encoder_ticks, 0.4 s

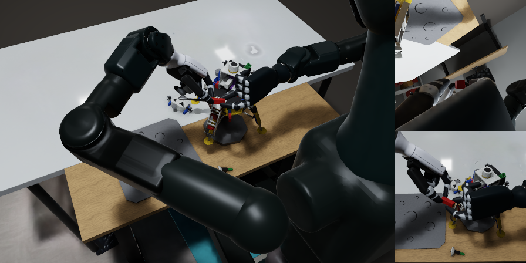R joints -75 -45 77 -15 -99 3 -30, 354 64 297, 24 86 -45, -81 43 39, 30, tips -29 55 215, -22 101 208, -28 67 143, -46 80 131, -69 89 130. L joints -83 49 -58 1 -26 11 -61, 367 80 298, -58 -43 -69, 79 -53 -33, 11, tips 9 78 217, 3 111 213, 16 73 153, 34 84 140, 58 94 142. Camera -140 383 901, 56 -28 -78, -45 -89 0
1194,1541,2927,1875,926,2087,1703,30,-29,55,215,-22,101,208,-28,67,143,-46,80,131,-69,89,130,1106,2604,1389,2063,1755,2178,1357,11,9,78,217,3,111,213,16,73,153,34,84,140,58,94,142

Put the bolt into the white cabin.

1194,1541,2928,1875,926,2087,1708,0,-31,66,213,-23,95,206,-28,67,143,-46,80,131,-69,89,130,1106,2605,1389,2060,1754,2177,1358,0,9,78,217,3,111,213,16,73,153,34,84,140,58,94,142
